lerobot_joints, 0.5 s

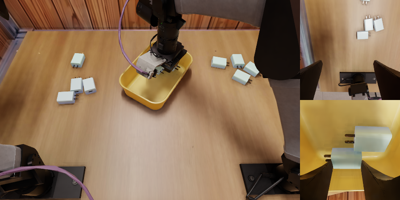R joints 41 132 113 -70 1 -103, 372 -38 42, 2 0 -100, 60 80 1, 47. L joints 12 85 109 -88 5 11, 267 356 298, 44 0 -90, -1 -100 -1, 87. Camera -59 40 504, 51 -1 -86, -2 -100 1
{"right_j1.pos": 40.8, "right_j2.pos": 131.8, "right_j3.pos": 112.8, "right_j4.pos": -69.8, "right_j5.pos": 0.6, "right_j6.pos": -102.7, "right_grip.pos": 54, "left_j1.pos": 11.9, "left_j2.pos": 85.1, "left_j3.pos": 109.4, "left_j4.pos": -88.4, "left_j5.pos": 5.2, "left_j6.pos": 10.9, "left_grip.pos": 100}

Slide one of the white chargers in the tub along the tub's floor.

{"right_j1.pos": 40.2, "right_j2.pos": 127.0, "right_j3.pos": 104.6, "right_j4.pos": -65.7, "right_j5.pos": 0.2, "right_j6.pos": -107.7, "right_grip.pos": 38, "left_j1.pos": 11.9, "left_j2.pos": 85.1, "left_j3.pos": 109.4, "left_j4.pos": -88.4, "left_j5.pos": 5.2, "left_j6.pos": 10.9, "left_grip.pos": 100}
